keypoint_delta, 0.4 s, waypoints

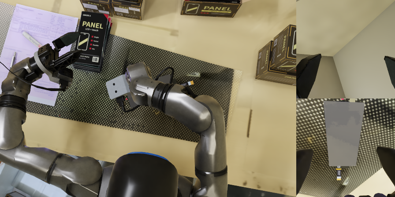R -16 834 165, 1 100 -1, -29 1 96, 81. L -174 692 249, 88 -21 42, -21 61 76, 81. Camera 922, 0 99 16, 100 0 0

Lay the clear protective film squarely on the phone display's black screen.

R499498500501501495498501503 L500500500499503503501497497
